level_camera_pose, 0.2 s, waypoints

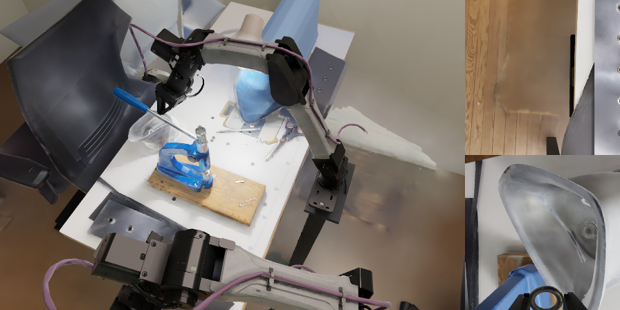R -203 801 689, -51 83 -23, 39 46 80, 16. L -163 654 169, -45 87 18, 37 0 93, 90. Camera 977, 0 83 55, 100 0 0
R449700422449583477539546580016 L459663292455587518537500593090

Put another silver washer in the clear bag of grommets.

R438705426451583474537548580011
